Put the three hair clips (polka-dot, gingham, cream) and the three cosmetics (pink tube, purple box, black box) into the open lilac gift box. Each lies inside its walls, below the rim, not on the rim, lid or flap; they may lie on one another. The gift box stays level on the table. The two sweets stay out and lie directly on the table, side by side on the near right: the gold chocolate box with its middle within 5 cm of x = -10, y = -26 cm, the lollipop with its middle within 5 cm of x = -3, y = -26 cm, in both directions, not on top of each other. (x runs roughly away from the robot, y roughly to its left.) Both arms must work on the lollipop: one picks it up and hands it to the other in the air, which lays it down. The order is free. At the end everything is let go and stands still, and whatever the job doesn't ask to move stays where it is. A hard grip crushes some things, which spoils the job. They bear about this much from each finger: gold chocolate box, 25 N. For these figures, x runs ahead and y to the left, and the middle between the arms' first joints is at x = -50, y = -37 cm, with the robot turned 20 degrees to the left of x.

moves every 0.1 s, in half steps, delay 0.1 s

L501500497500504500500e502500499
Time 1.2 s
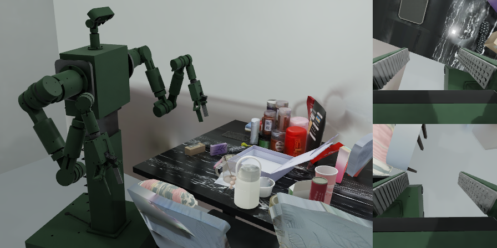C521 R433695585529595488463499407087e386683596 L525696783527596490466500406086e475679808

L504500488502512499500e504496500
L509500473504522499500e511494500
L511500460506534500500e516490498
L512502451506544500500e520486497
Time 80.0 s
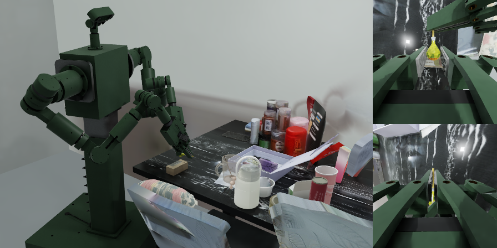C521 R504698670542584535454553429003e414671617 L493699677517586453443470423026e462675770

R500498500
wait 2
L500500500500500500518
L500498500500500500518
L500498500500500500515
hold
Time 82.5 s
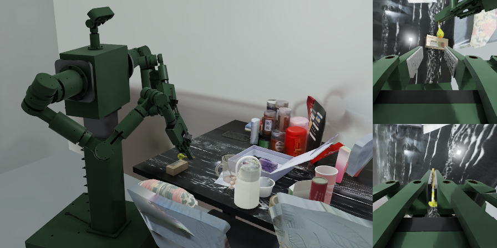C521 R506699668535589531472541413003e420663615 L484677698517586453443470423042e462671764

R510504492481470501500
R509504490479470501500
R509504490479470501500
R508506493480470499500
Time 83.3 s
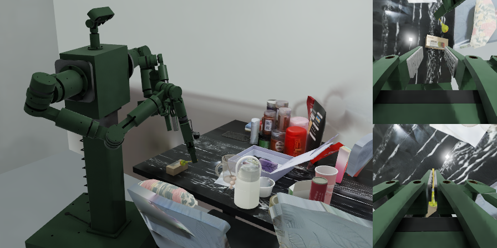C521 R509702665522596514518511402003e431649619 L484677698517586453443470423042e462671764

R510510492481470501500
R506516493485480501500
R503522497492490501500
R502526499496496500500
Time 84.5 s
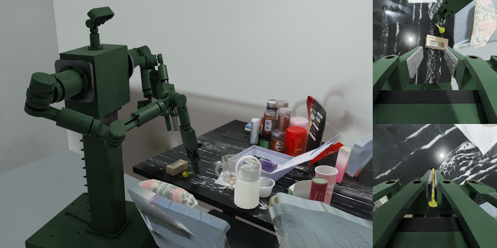C521 R511715664520598507533500406003e431648621 L484677698517586453443470423042e462671764

R499502498500500500523
R500500500500500500517
hold
R500482500
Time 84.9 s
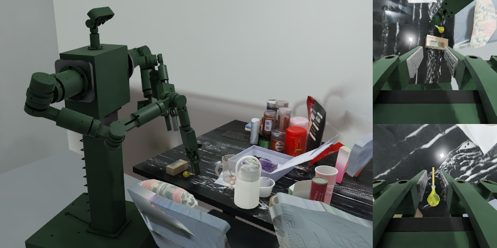C521 R511715664520598507533500406024e432648621 L484677698517586453443470423042e462671764

R500464500
R492442495e512476481
R483428489e512476474
R462432473500500500517
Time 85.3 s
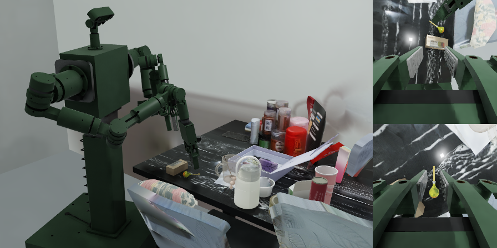C521 R509703662520598507534500406024e432645617 L484677698517586453443470423042e462671764

R441438460502500499517
R436442460502500499512
R437444462
R467470480
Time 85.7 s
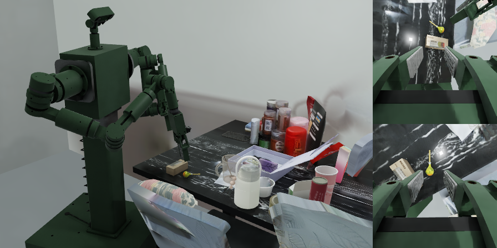C521 R495690654520598507534500406040e431646610 L484677698517586453443470423042e462671764

R496496495e497508503
hold
hold
hold
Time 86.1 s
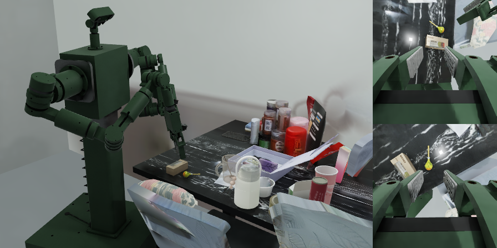C521 R494689653520598507533500406040e430647609 L484677698517586453443470423042e462671764

hold
hold
hold
hold
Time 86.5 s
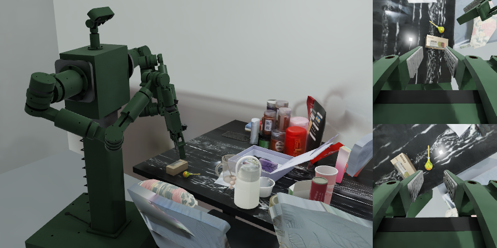C521 R494689653520598507533500406040e430647609 L484677698517586453443470423042e462671764

hold
hold
hold
hold
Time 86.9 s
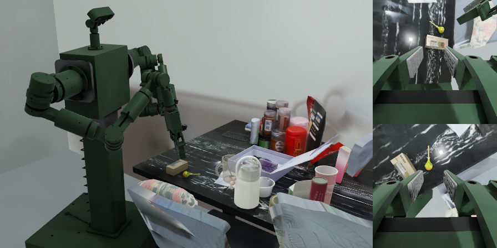C521 R494689653520598507533500406040e430647609 L484677698517586453443470423042e462671764

hold
hold
hold
hold
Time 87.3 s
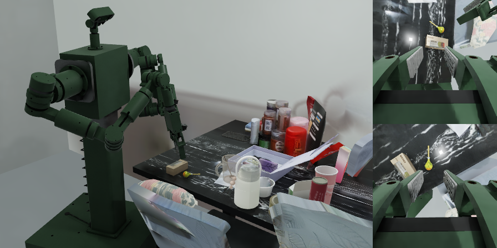C521 R494689653520598507533500406040e430647609 L484677698517586453443470423042e462671764

done
